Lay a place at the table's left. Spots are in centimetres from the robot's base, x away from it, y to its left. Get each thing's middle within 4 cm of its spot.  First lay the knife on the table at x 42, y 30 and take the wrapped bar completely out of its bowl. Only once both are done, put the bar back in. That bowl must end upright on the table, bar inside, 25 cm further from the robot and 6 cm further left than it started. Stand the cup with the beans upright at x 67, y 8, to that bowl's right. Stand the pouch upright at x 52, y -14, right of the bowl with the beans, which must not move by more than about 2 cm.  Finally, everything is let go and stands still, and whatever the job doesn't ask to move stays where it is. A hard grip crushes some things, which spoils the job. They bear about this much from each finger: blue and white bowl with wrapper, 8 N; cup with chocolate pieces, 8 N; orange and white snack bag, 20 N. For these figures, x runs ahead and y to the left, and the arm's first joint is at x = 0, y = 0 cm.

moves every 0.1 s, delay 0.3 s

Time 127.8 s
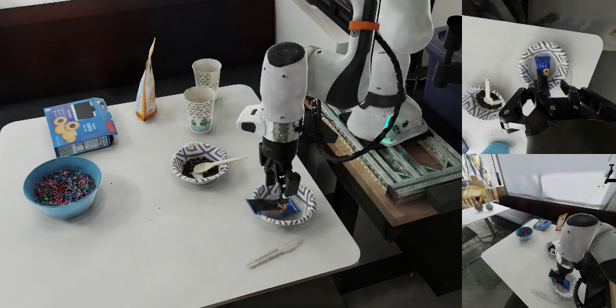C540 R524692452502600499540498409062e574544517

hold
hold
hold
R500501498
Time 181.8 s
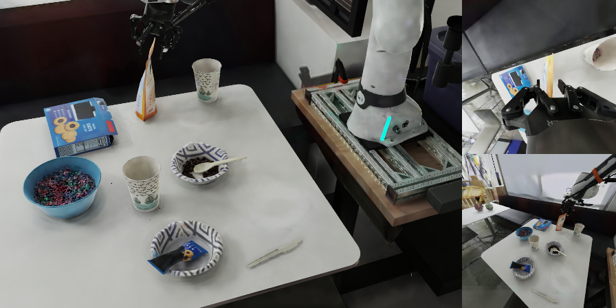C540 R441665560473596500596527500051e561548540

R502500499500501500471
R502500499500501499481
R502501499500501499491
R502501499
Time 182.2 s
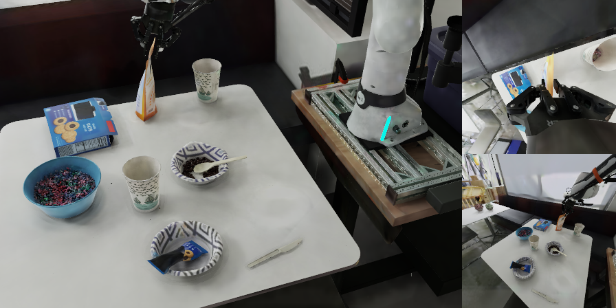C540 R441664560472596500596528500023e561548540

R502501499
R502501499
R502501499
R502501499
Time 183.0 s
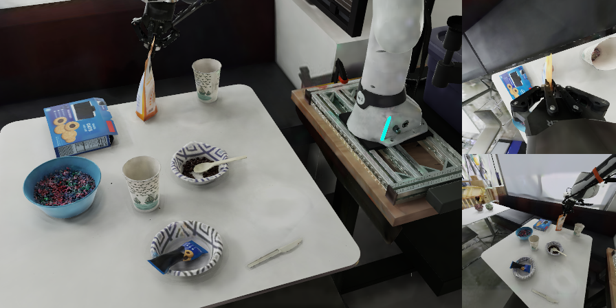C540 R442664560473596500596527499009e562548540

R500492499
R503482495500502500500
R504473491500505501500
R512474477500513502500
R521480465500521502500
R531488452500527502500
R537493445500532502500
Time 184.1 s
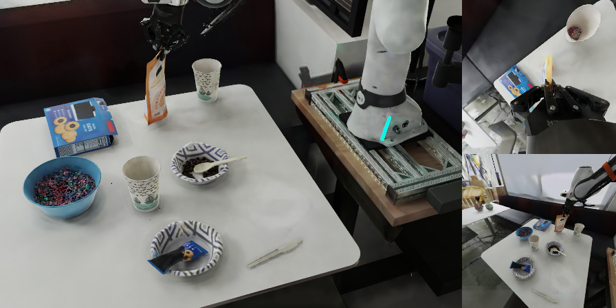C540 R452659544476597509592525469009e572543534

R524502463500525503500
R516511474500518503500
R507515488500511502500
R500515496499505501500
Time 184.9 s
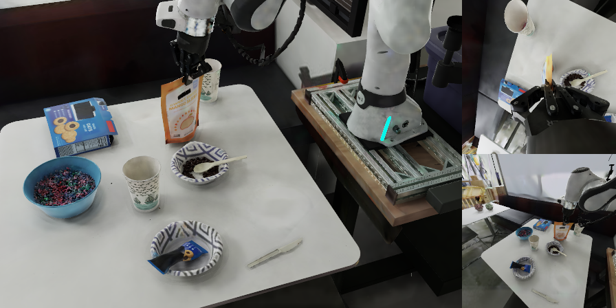C540 R470662522483596521568527432009e582541529

R487501497498499503500
R487501496498499503500
R488501497
R491501499
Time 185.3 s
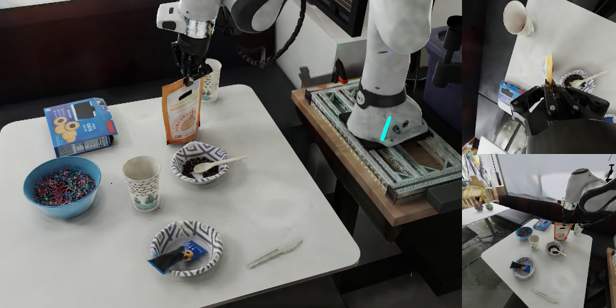C540 R470663523483596521567527431009e581541529

R493500500
R495499500
R496499500
R498499500
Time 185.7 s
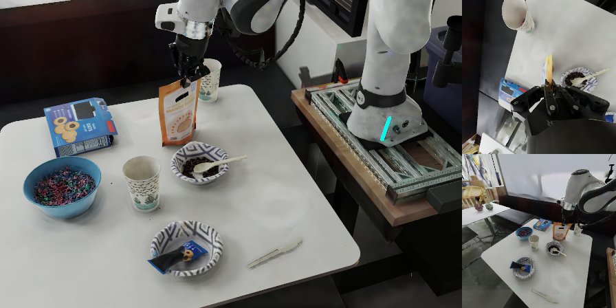C540 R468664522481596520567527431009e580541529

hold
hold
hold
hold
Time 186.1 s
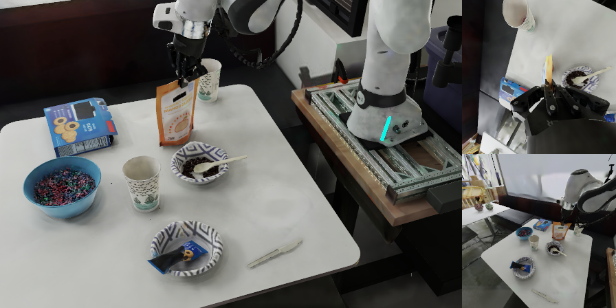C540 R467664522481596519567527431009e579541529

R501500501500500499538
R501499501500500499538
R501500501500500499536
R502500500500500499527
R504495499500500499517
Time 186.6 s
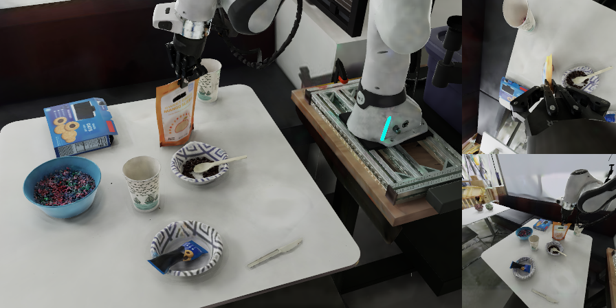C540 R467663522481596519567528431016e579541529

R505490498500500499507
R508474494
R512458491
R515446487
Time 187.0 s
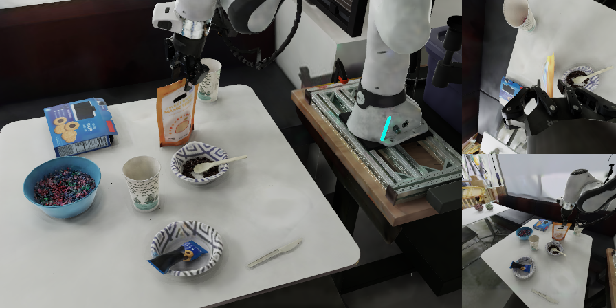C540 R466663522480596520567528431048e580541529

R518440484
R518450485
R517463488
R514480491
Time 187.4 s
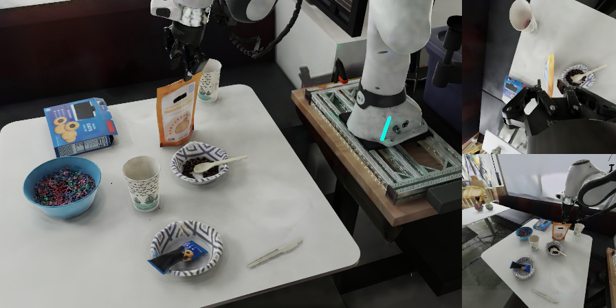C540 R467653521481596520567528431047e584540529

R511492494
R509498494
R508500494
R508500494
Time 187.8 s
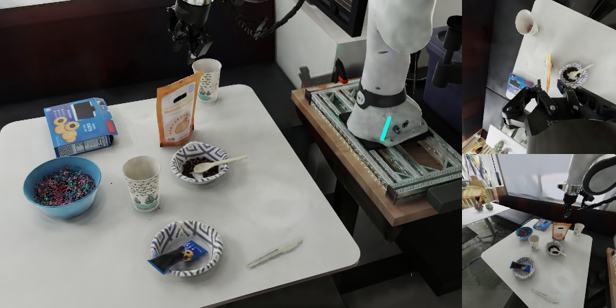C540 R469642519480596521566529431047e592539528

R508500494
R507499495
R505499497
R504498499
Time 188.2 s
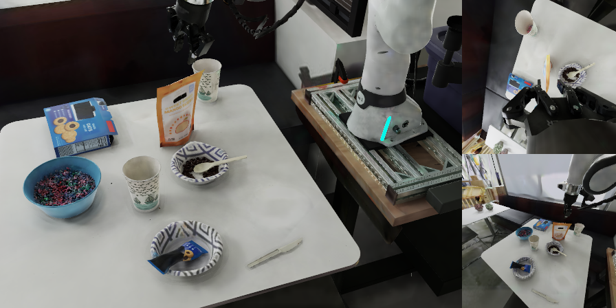C540 R470642518481596520567528431047e593539528

R503499500
R502500501
R502501501
R502502501
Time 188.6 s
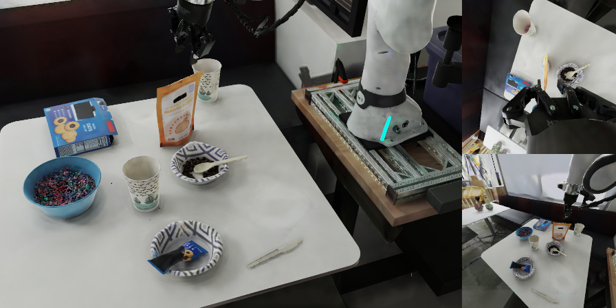C540 R471642517481596519567527431047e593539528

R501501500
hold
hold
hold
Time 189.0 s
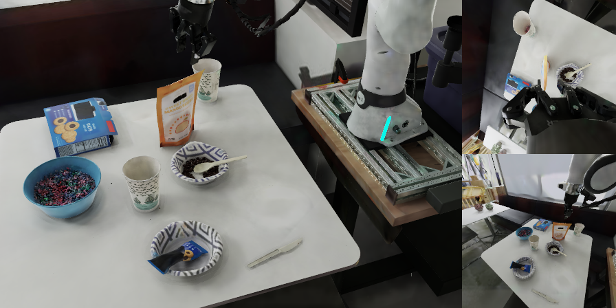C540 R471642517482596520567527431047e594539528

hold
hold
hold
hold
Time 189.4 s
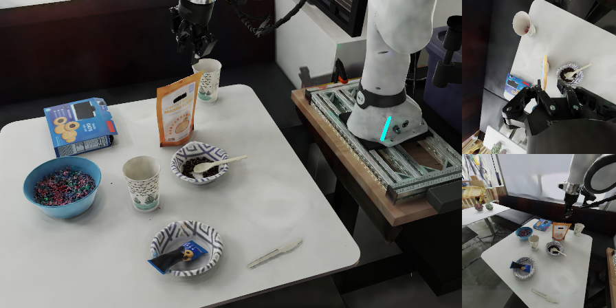C540 R472642517482596520567527431047e594539528

hold
hold
hold
hold
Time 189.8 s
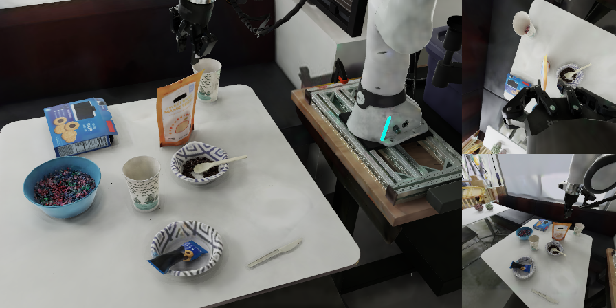C540 R472642517482596520567527431047e594539528

hold
hold
hold
hold
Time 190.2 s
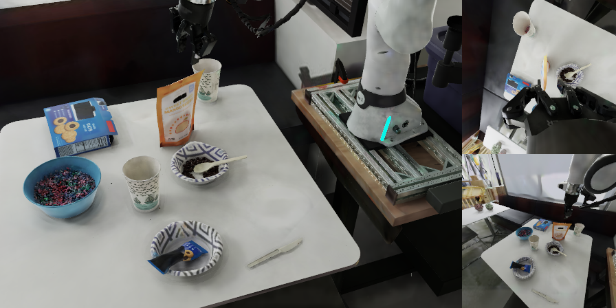C540 R472642517482596520567527431047e594539528

done
